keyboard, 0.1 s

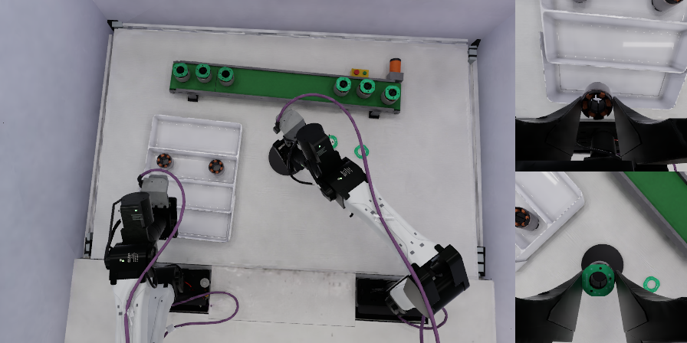R 79 930 207, -48 70 53, 75 0 66, 43. L -241 947 25, 2 88 48, 100 0 -4, 44. Camera 1064, 0 99 15, 100 0 0

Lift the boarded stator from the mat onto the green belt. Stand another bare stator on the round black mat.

R> d5 r2 w7 e2 x43 L> x44
